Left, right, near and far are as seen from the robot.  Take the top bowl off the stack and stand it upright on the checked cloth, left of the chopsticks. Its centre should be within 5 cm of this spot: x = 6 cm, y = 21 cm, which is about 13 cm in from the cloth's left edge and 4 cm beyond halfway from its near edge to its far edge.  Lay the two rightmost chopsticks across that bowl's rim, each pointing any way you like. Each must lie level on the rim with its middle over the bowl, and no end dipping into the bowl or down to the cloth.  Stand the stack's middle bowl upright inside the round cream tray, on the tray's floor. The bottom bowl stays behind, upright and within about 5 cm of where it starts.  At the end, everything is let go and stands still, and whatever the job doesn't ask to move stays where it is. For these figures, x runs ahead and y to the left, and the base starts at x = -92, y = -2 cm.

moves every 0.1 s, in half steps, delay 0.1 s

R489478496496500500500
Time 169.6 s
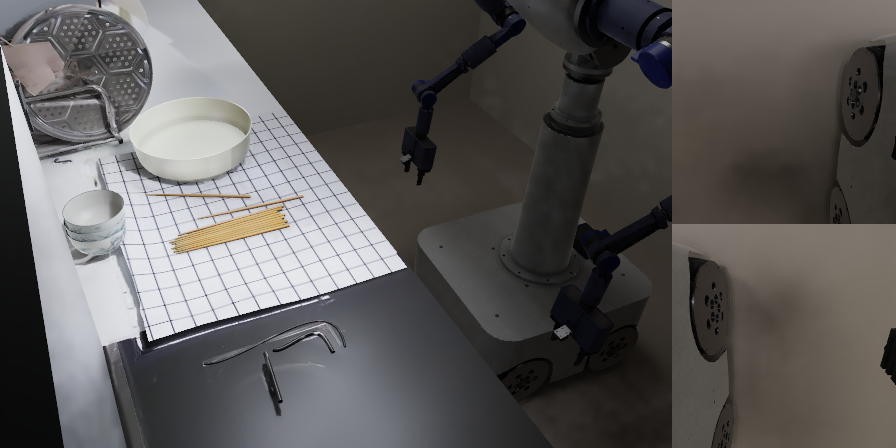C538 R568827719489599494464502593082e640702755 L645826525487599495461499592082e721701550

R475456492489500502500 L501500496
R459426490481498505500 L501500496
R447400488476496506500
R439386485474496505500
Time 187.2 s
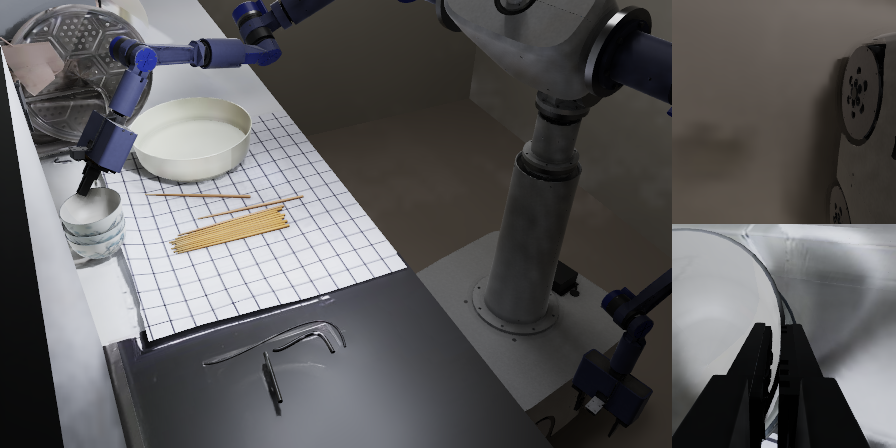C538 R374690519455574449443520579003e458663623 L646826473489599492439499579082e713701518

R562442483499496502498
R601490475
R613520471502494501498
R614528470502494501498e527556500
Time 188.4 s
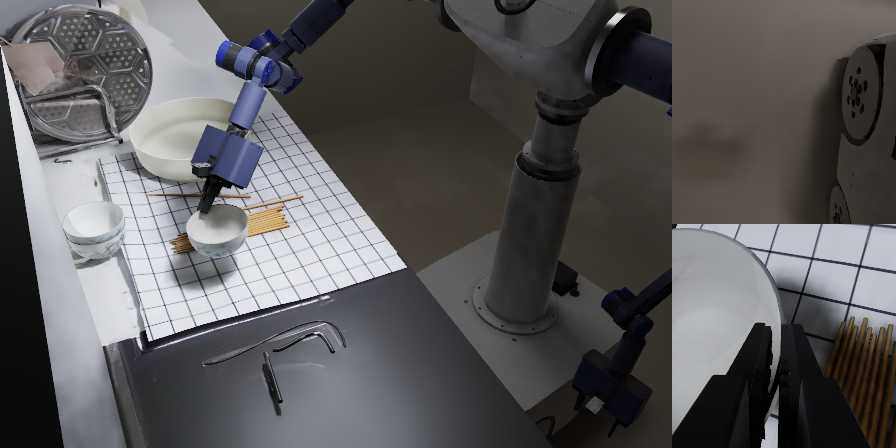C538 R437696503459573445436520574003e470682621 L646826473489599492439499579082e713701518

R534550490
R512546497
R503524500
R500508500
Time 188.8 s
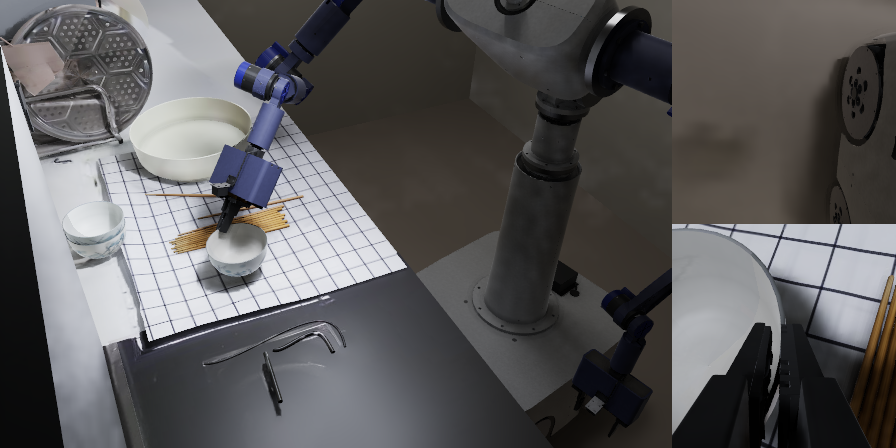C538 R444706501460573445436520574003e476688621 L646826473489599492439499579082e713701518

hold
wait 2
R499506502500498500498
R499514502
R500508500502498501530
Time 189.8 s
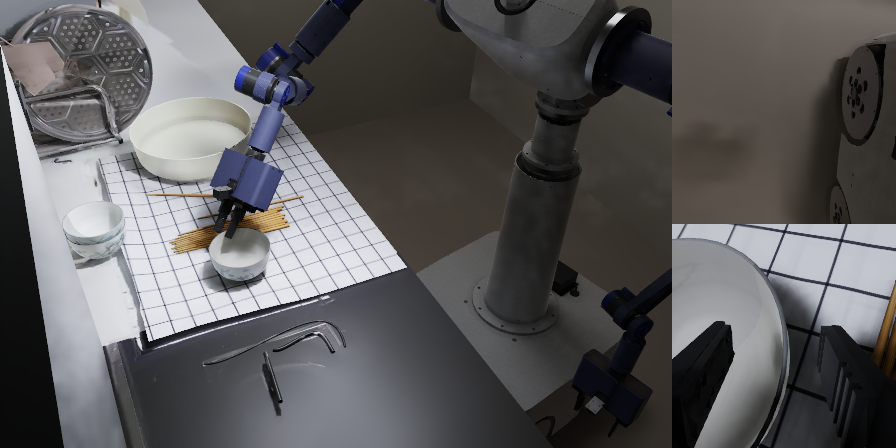C538 R444706501460572444435520573032e476689621 L646826473489599492439499579082e713701518

hold
R500478503
R500454503
R499452532503516502500
R498460563508532506500
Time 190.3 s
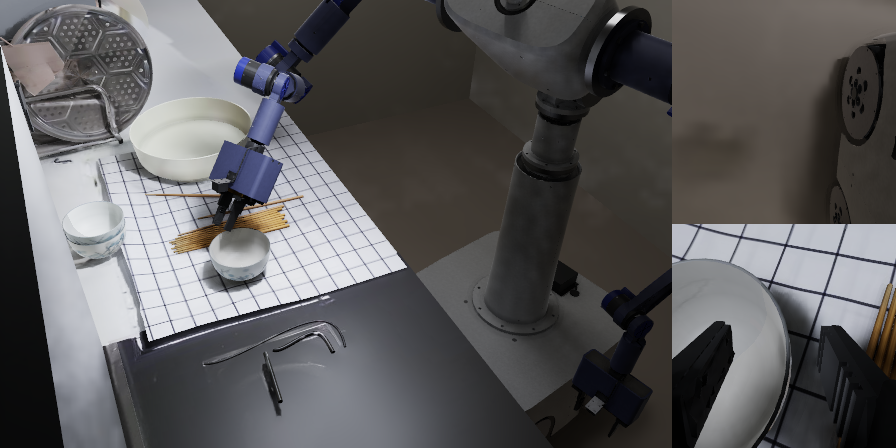C538 R444700504457573447439520577032e475687620 L646826473489599492439499579082e713701518

R497480582511540508500
R495496591511546508500
R495502591511546508500e521518488
R496504589511546508500e524518488
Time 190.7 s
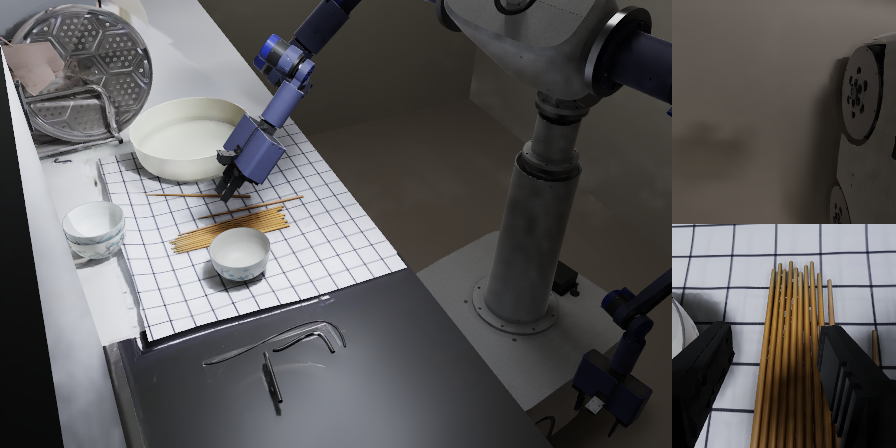C538 R442697524438573472467509594032e476687619 L646826473489599492439499579082e713701518

R498504590511548508500
R497504592511546508500
R492526578508536506500
R484550565506528505500
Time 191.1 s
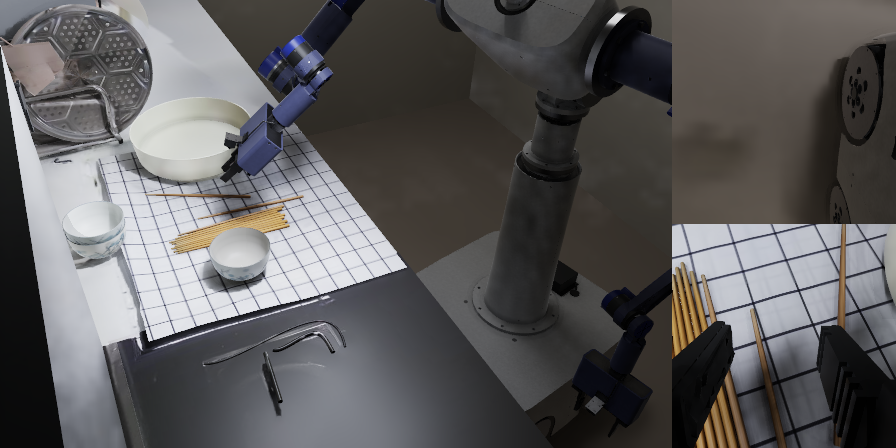C538 R441699542429570498500502600032e479690618 L646826473489599492439499579082e713701518

R486550539505516504500
R488542516e520528520
R491530508e518524516
R495524506
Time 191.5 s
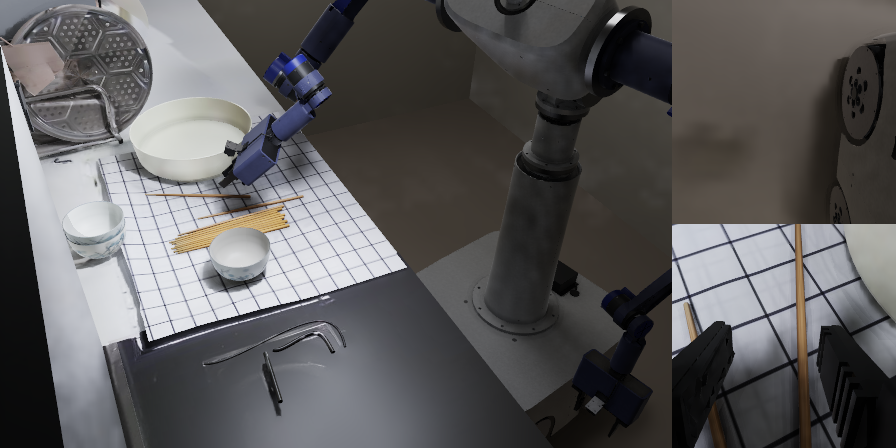C538 R439709548428569505507500600032e482695621 L646826473489599492439499579082e713701518

R498512503
hold
hold
hold
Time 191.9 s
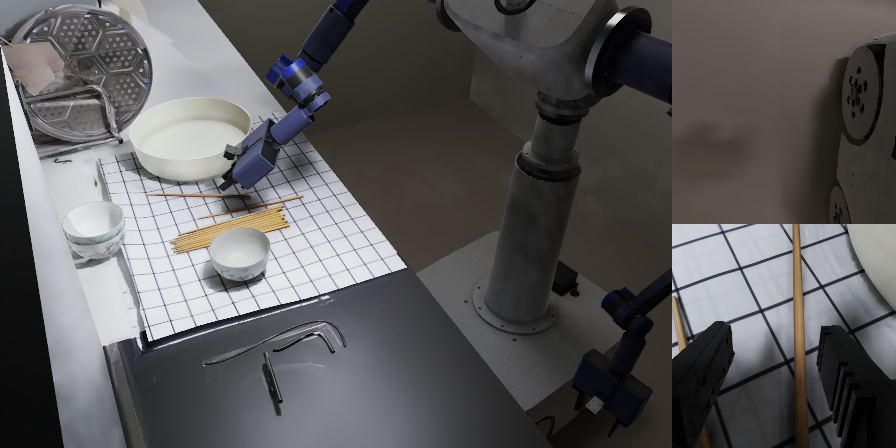C538 R439710548428569505507500600032e483696623 L646826473489599492439499579082e713701518

R494518505
R486534509
R486538512
R490536510
R494528505
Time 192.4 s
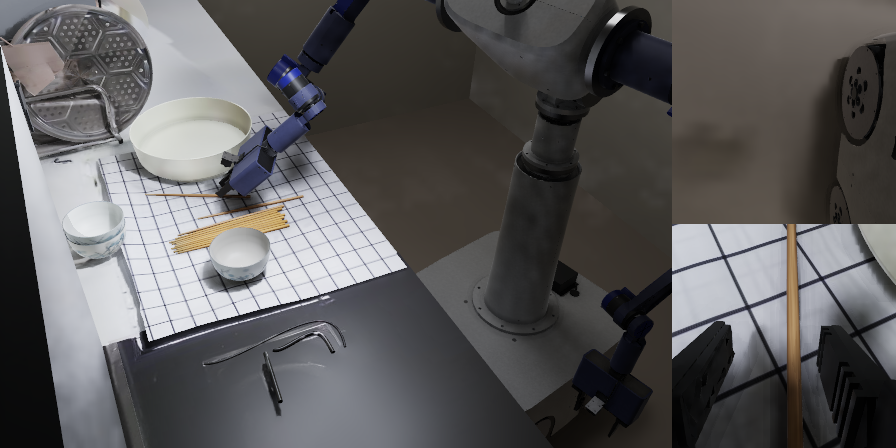C538 R436717550428569505507500600032e484698626 L646826473489599492439499579082e713701518

R498520503
R500510500498500499468
R500502500498500499468
R500500500500500500482
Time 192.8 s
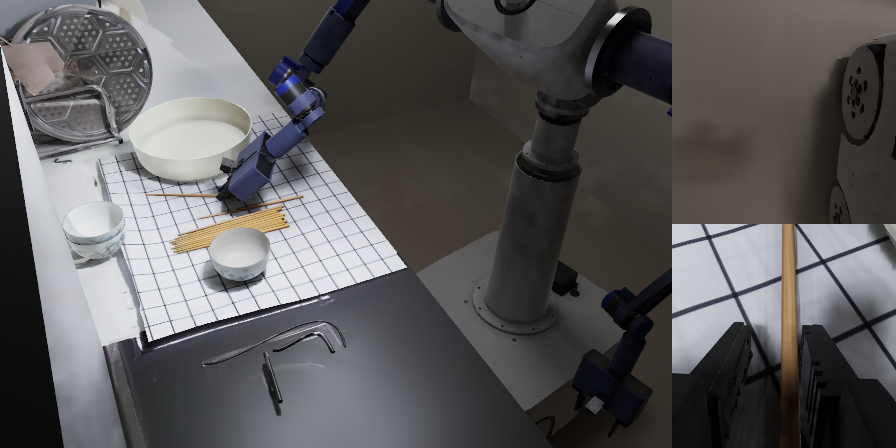C538 R435719550428569505507500600005e484699628 L646826473489599492439499579082e713701518

hold
hold
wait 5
R502480497500498500496
R503458492500496500496
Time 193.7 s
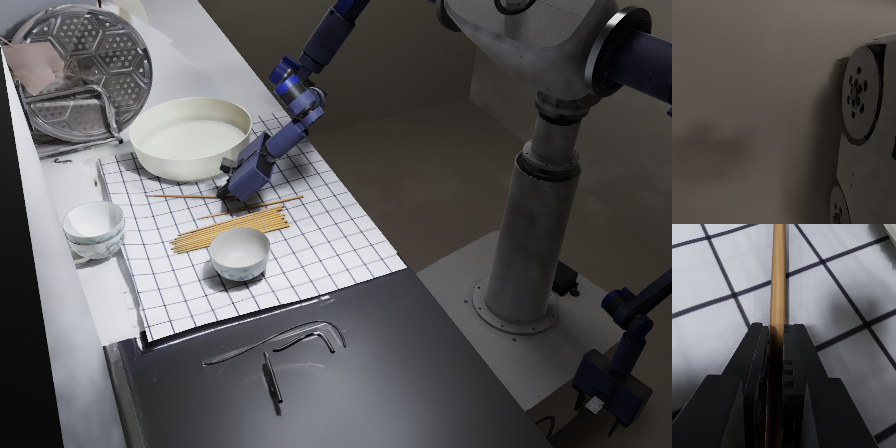C538 R436719550428570505507500600005e483698627 L646826473489599492439499579082e713701518

R510430480500492500496
R517410467500488500496
R529424440500482500496
R543444418500476500496
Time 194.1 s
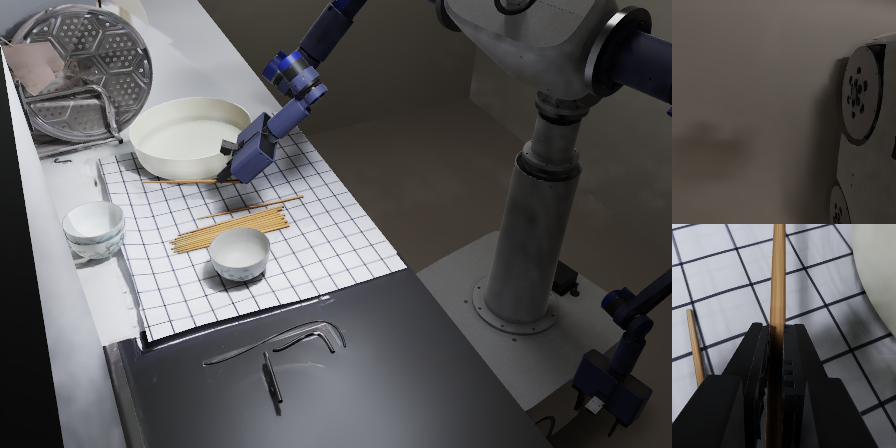C538 R439702543428569499498500600005e482693620 L646826473489599492439499579082e713701518

R553468405500474500496e530494435
R556486397500474500496e542500436
R557492395498474499496
R559494397498474499496
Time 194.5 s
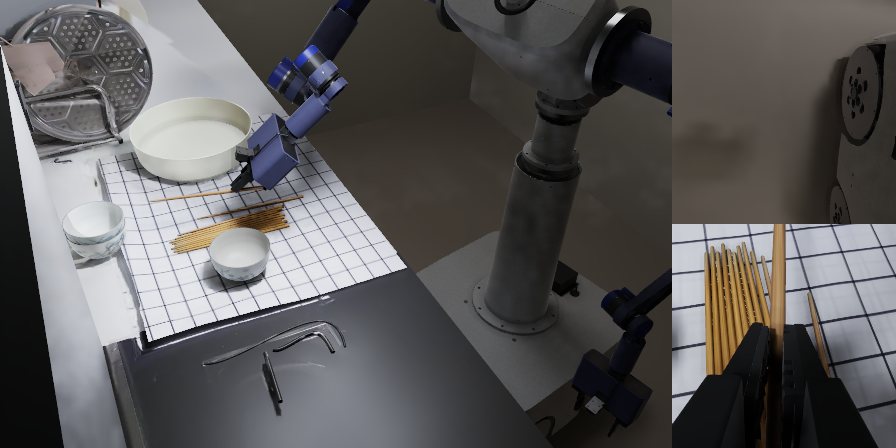C538 R450698522430570485478499598005e487690607 L646826473489599492439499579082e713701518

R559492397500474500496
R559492397500474500496
R551500411500478500496e539492454
R542508422500480500496e539498464
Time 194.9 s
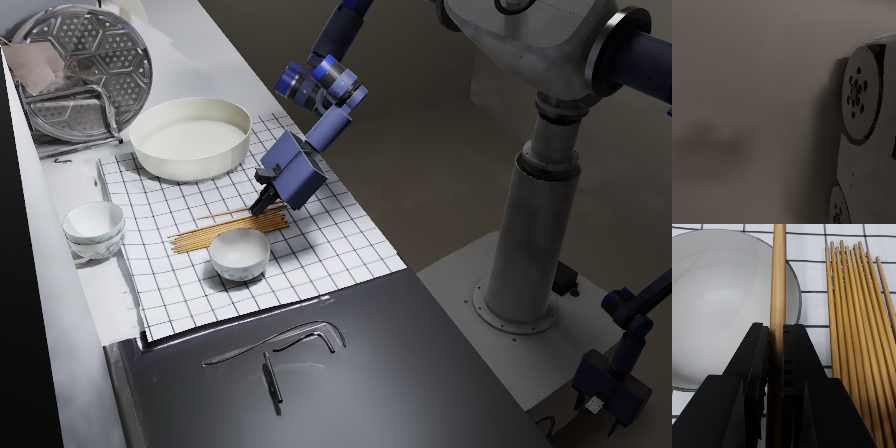C538 R462696500434569472460499592005e493687597 L646826473489599492439499579082e713701518

R526522455500490500496
R511532485
R504520495
R501504498
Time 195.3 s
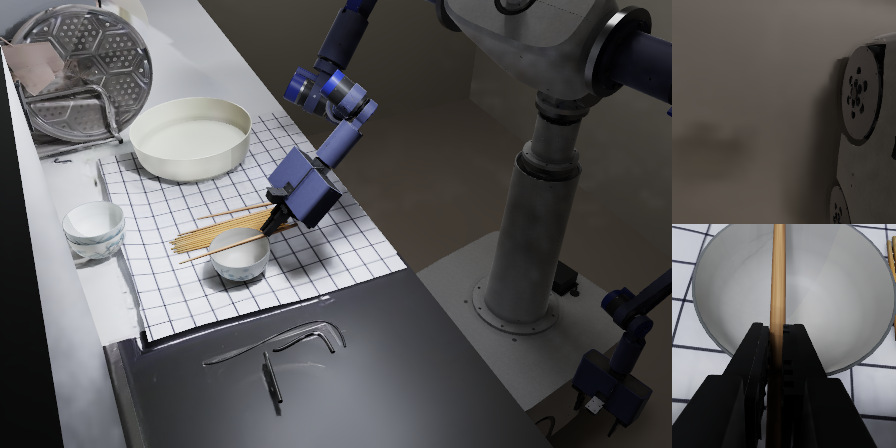C538 R466702494435570469456499590005e497688594 L646826473489599492439499579082e713701518

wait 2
R500504500
R500510500
R500512500498498499496
R500510500
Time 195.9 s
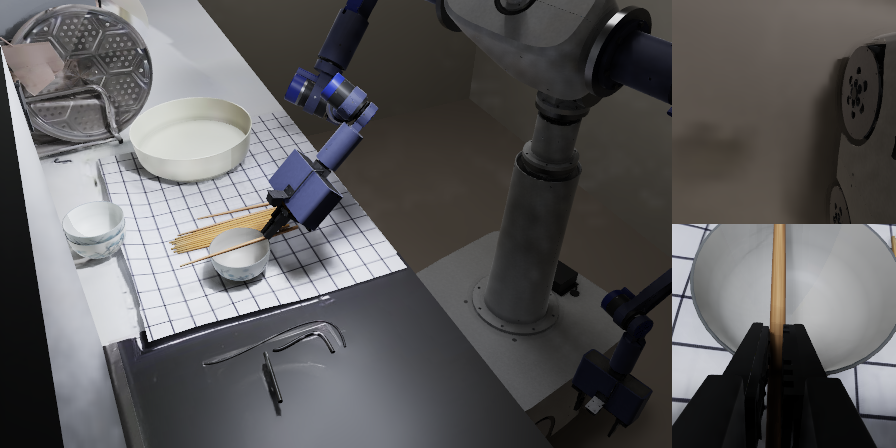C538 R466702494436570468455500589005e497688594 L646826473489599492439499579082e713701518

R500506500500500500514
R500502500500500500513
R500500500500500500507
hold
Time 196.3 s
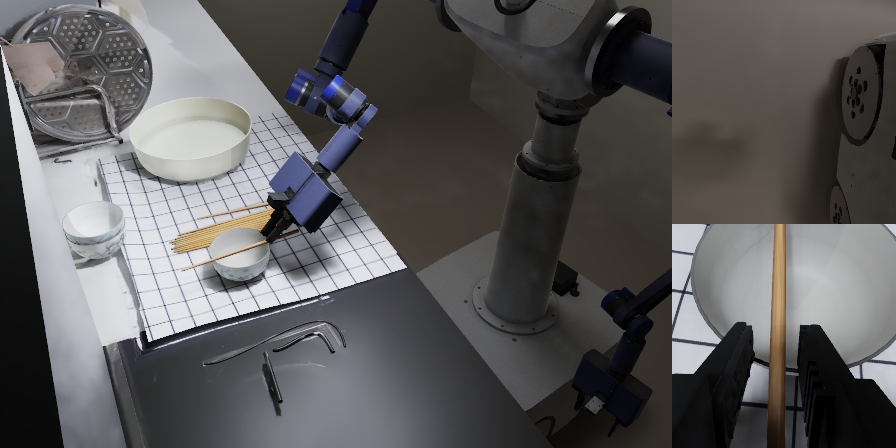C538 R466703494436570468455500589017e497689595 L646826473489599492439499579082e713701518

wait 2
R502478501
R503454502
R492456541500504500500
R484466580500508497500
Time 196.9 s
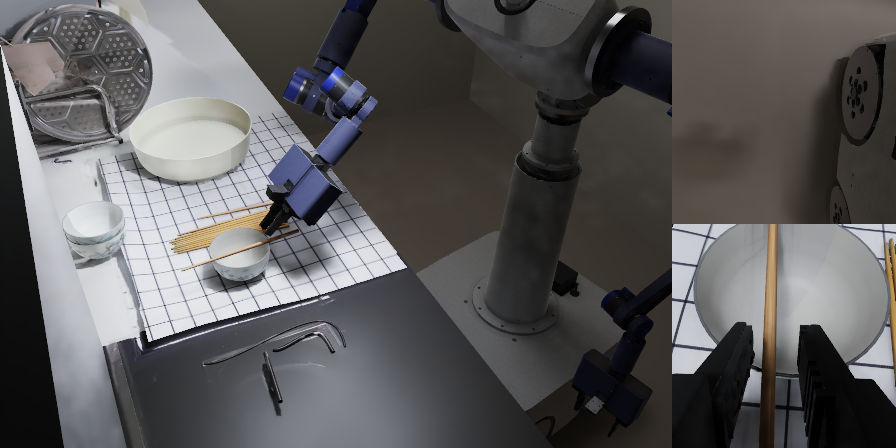C538 R467696497436569467455501589017e495689596 L646826473489599492439499579082e713701518

R474488603502510497500
R472508616504510495500
R468516621504510495500e486544576
R469514619504510495500e493542577
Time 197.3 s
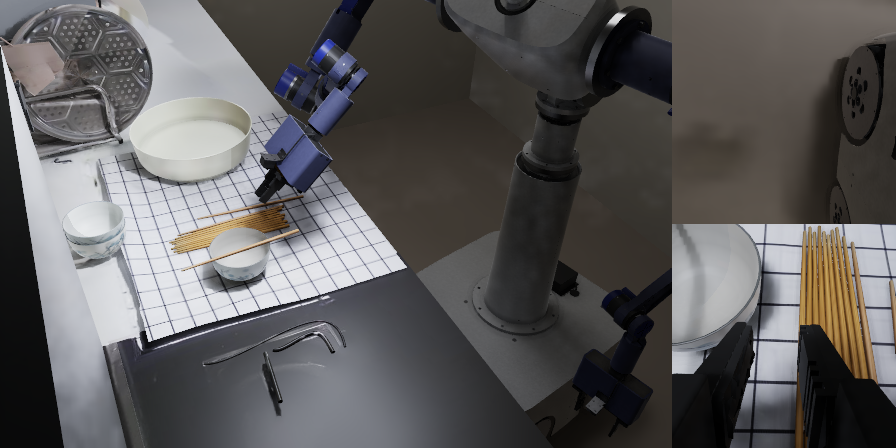C538 R461696521436572474462500593017e490694608 L647826473489599492439499579082e713701518

R470536597501510496504
R467556575500506497500
R473554543
R482546514
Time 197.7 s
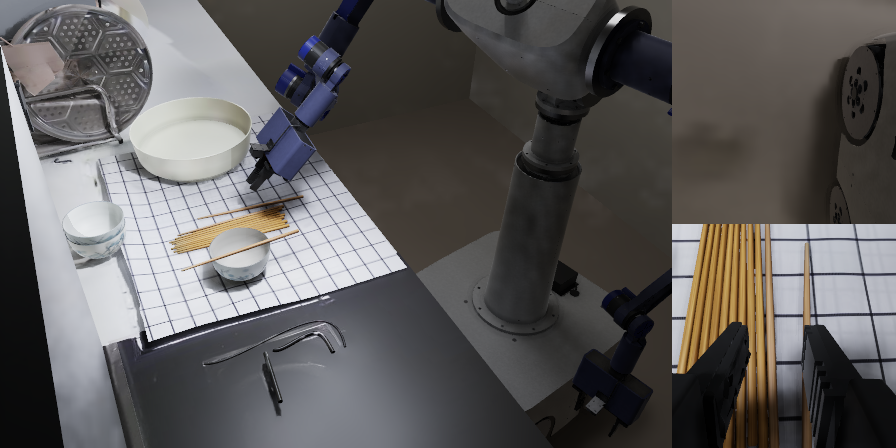C538 R453705538436574478467500594020e489701622 L646826473489599492439499579082e713701518

R489534504
R493524502
R494512501
hold
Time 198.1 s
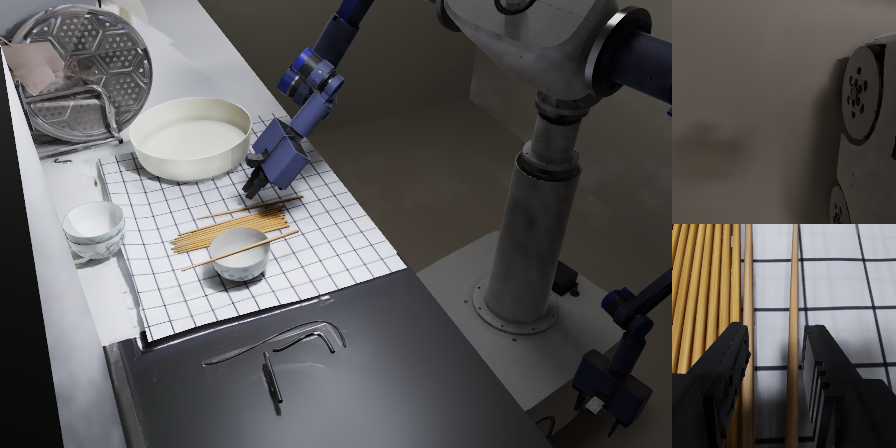C538 R452710538436574477467501594020e490703627 L646826473489599492439499579082e713701518

hold
hold
R492516504503502500500
R485534507
R485538507
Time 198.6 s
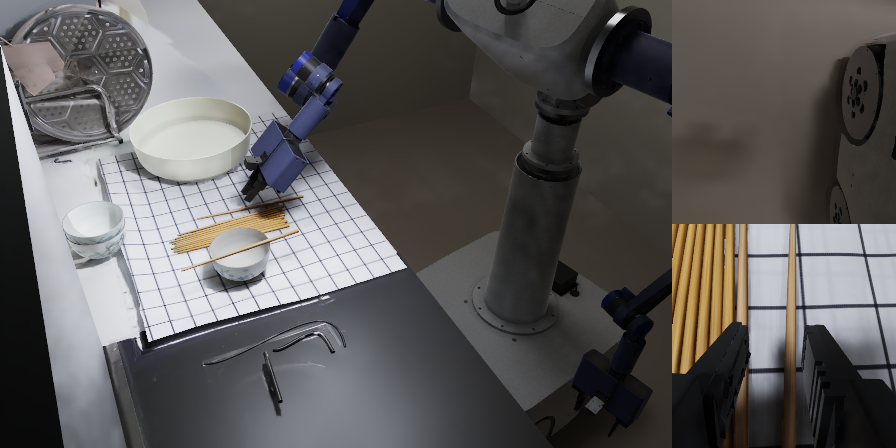C538 R451713538437574478468500595020e490704628 L646826473489599492439499579082e713701518

R487536508
R492526504
R498520503
R499510502500500500480
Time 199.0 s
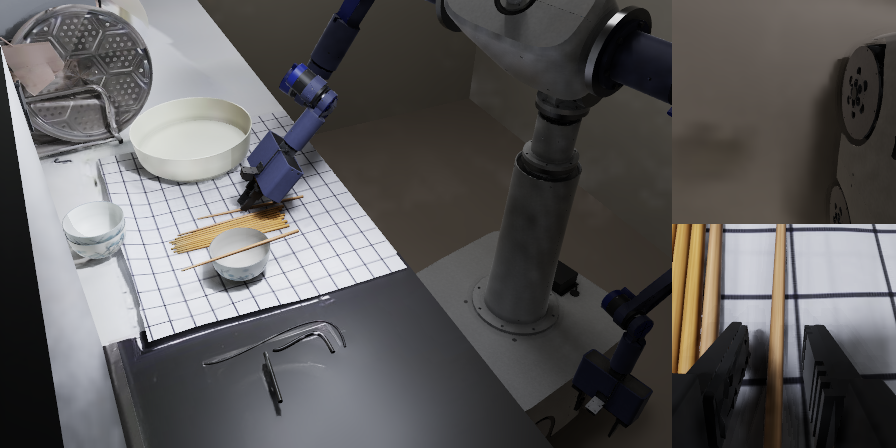C538 R449719539437574479468500595020e491705632 L646826473489599492439499579082e713701518

R500502500500500500480
R500500500500500500493
hold
hold
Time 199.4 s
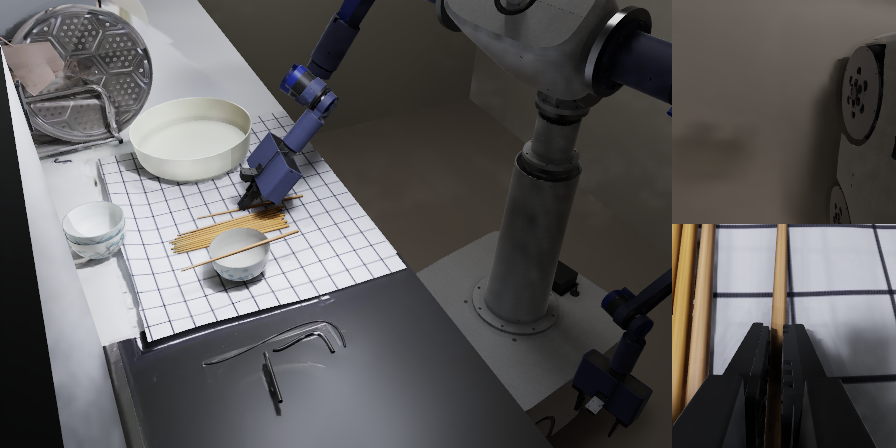C538 R448719539436574479468500595005e491705631 L646826473489599492439499579082e713701518

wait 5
R501480496
R500462493
R497436483500496500497
R498412469
R497420440499494502497
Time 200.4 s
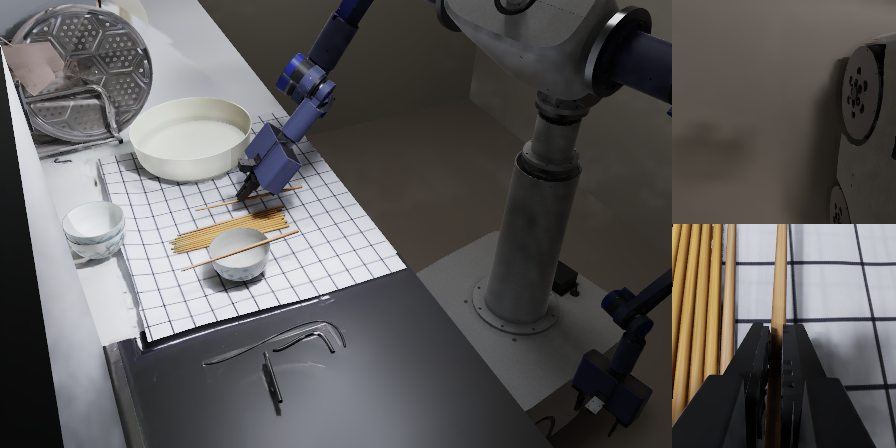C538 R448707536437574478467499594004e488700624 L646826473489599492439499579082e713701518

R498438414499490502497
R499462400500490500497e514468416
R498480392500490500497e523470418
R499486390498488499497
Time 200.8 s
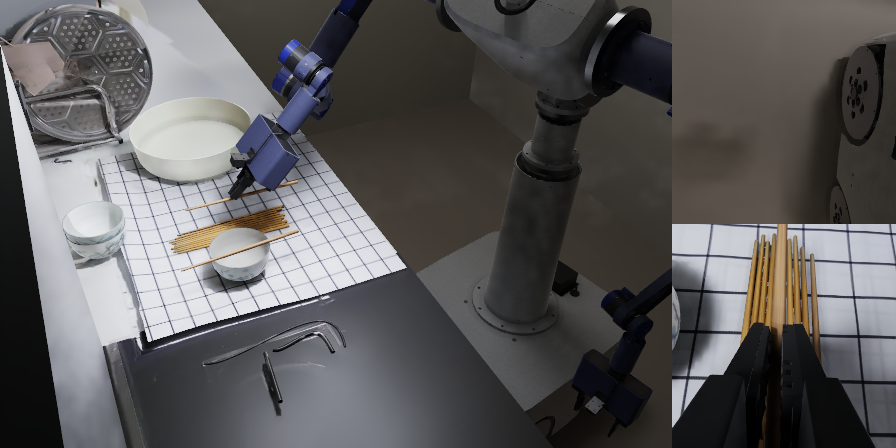C538 R448699516439575474460499592004e489692608 L646826473489599492439499579082e713701518

R497486389498488499497
R498498404500492500497
R499506420500492500497
R499518454
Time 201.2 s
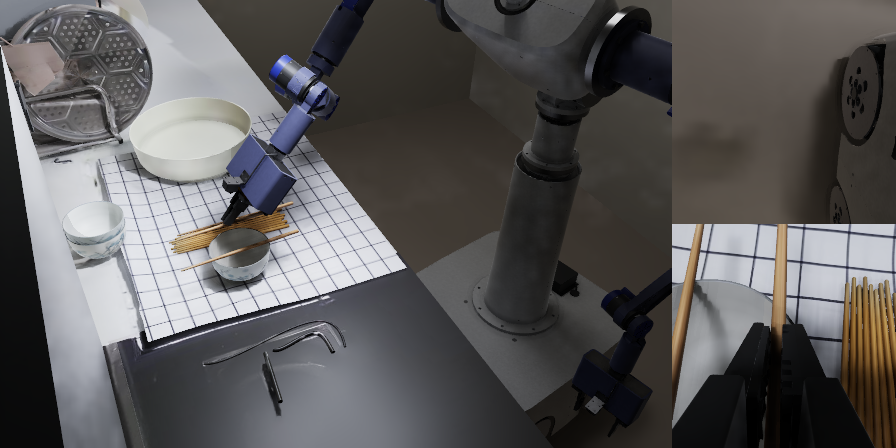C538 R447698495441575469453500588004e492686596 L646826473489599492439499579082e713701518

R500528483
R501516496
R500504500
hold
